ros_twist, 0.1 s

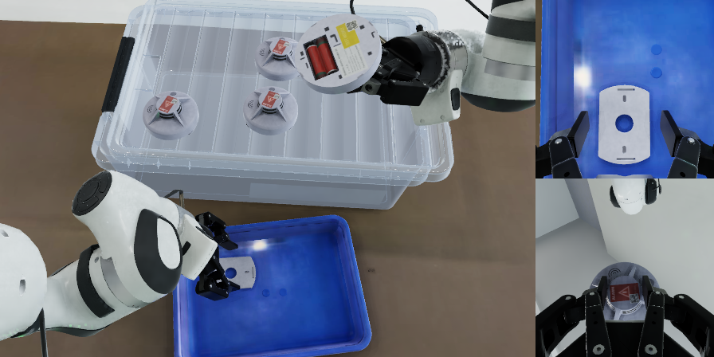R 413 -41 452, -55 71 45, -75 -65 11, 45. L 312 105 36, 6 -47 -88, -99 -14 1, 76. Camera 1 13 910, 50 4 -87, 7 -100 -1

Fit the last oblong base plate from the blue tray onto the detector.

right_twist: {linear: {x: 0.000, y: 0.000, z: 0.000}, angular: {x: 0.00, y: 0.00, z: 0.00}}
right_gripper: {position: 0.005}
left_twist: {linear: {x: -0.001, y: 0.001, z: -0.038}, angular: {x: 0.00, y: 0.00, z: 0.00}}
left_gripper: {position: 0.076}
